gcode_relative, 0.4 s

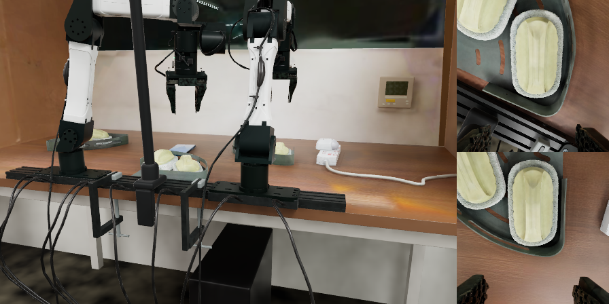R 371 -240 205, 16 2 -99, 11 -99 0, 51. L 119 -33 194, 13 9 -99, 49 -87 -1, 51. Camera -749 -422 288, 93 29 -22, 30 -95 0

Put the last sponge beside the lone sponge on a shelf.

T1 G91 G1 X0.0 Y0.0 Z0.0 A0.0 B0.0 C0.0 S52.0
T2 G91 G1 X-0.1 Y-0.1 Z-0.1 A-0.1 B0.0 C0.0 S52.4
